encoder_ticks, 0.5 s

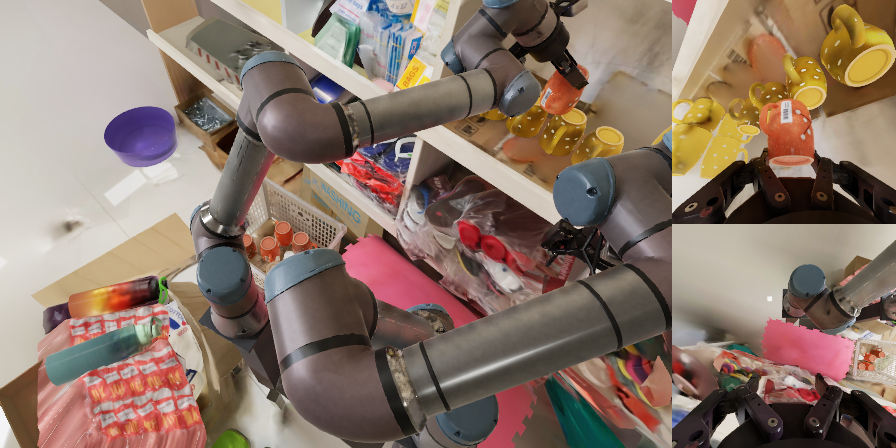R joints 45 -125 105 -70 -90 -45, 253 -344 1077, 0 0 -100, -1 100 0, 88. L joints 49 -62 59 -136 -100 10, 700 -220 1158, 44 -63 -64, 82 57 0, 65. Camera -248 -144 1723, 49 28 -82, 49 -87 0
2563,628,3245,1255,1022,1539,88,2604,1346,2721,500,905,2161,65

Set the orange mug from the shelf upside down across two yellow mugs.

2563,628,3245,1255,1022,1539,88,2604,1345,2729,494,907,2160,24
